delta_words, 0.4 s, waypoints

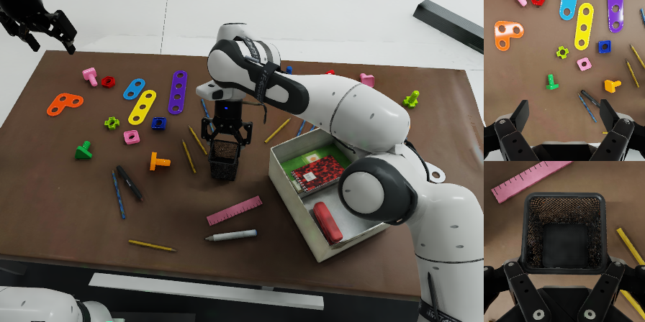R -64 782 489, -10 82 -57, -99 -1 16, 76. L -451 507 608, 1 100 3, 99 -1 -16, 87. Camera 847, -2 86 51, 100 2 0

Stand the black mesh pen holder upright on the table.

R left 2 down 1 near 2 tipaway 0 close 40 L right 0 open 1
